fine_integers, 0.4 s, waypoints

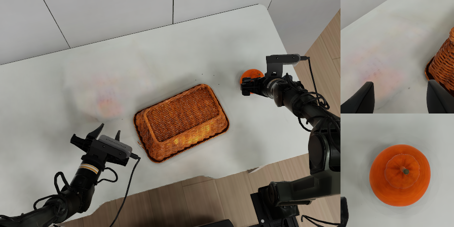R 340 -386 109, 52 -14 -84, -25 -97 0, 99. L 307 112 147, 77 -46 -44, -60 -76 -25, 44. Camera 23 12 1013, 31 -9 -95, -28 -96 0
34015,-38584,10892,29252,-3644,8490,9947,30705,11170,14704,23412,-10195,15821,4418

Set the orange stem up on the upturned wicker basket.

38483,-39235,3234,29358,-3499,8564,9980,30706,11172,14704,23407,-10206,15822,4376
